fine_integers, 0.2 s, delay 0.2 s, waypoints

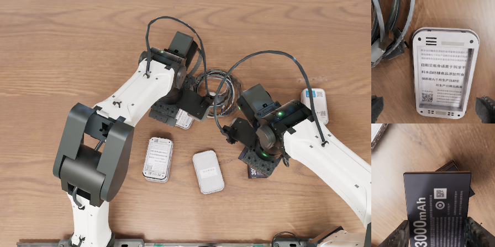R 214 -124 88, -2 -1 -100, 83 -56 -1, 47. L 369 81 50, 9 -4 -100, -91 41 -9, 75. Camera 26 38 890, 33 2 -95, 0 -100 -2
21419,-12387,8834,27749,14720,-403,4688,36868,8095,4981,-16692,25984,-1239,7516

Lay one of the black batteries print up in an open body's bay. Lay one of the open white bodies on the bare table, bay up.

21618,-12388,8833,27665,14812,-308,4032,35829,9093,6881,-18889,24681,-3459,7572
